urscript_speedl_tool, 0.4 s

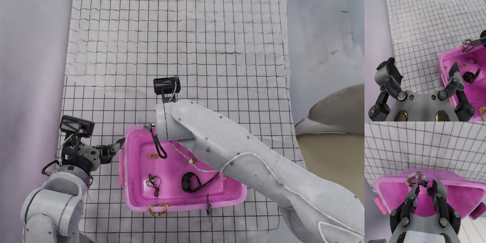R 12 796 184, -3 98 20, 99 1 14, 31. L -190 752 148, 18 60 78, 98 0 -22, 121. Camera 996, 4 97 23, 100 -4 0

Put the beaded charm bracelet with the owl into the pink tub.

speedl(in_tool([0.000, 0.000, 0.002, 0.00, 0.00, 0.00]), a=5) # right
rq_move(192) # right
speedl(in_tool([0.000, 0.000, 0.000, 0.00, 0.00, 0.00]), a=5) # left
rq_move(0) # left
